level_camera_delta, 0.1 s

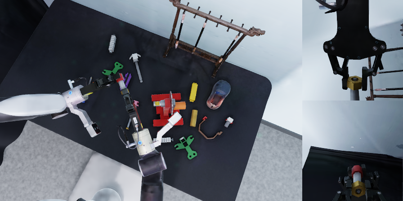R -84 725 203, -34 -19 92, 2 98 21, 23. L -113 714 257, 90 -28 32, 20 94 27, 23. Camera 1029, 0 97 24, 100 0 0

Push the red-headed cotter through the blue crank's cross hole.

R500499498511507471477 L500500501500500500477
